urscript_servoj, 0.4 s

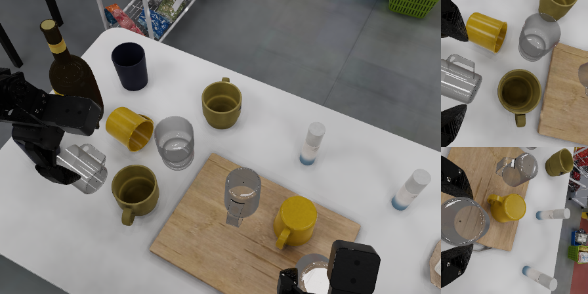R joints -35 -45 55 -130 -100 38 -72, 413 -65 136, 62 18 -76, 28 -96 0, 67. L joints -56 84 -71 -112 17 33 -48, 437 392 107, 25 -20 -95, -95 -22 -20, 92. Camera 183 -15 837, 45 24 -86, 47 -88 0
servoj([-0.6156, -0.7885, 0.9533, -2.2775, -1.7414, 0.6618, -1.2645]) # right
rq_move(69) # right
servoj([-0.9816, 1.4624, -1.2395, -1.9463, 0.3044, 0.5719, -0.8432]) # left
rq_move(1) # left

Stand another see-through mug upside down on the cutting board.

servoj([-0.6438, -0.6049, 0.9577, -2.1164, -1.9653, 0.5373, -1.5494]) # right
rq_move(182) # right
servoj([-0.9863, 1.4676, -1.2713, -1.8858, 0.0843, 0.3716, -0.9992]) # left
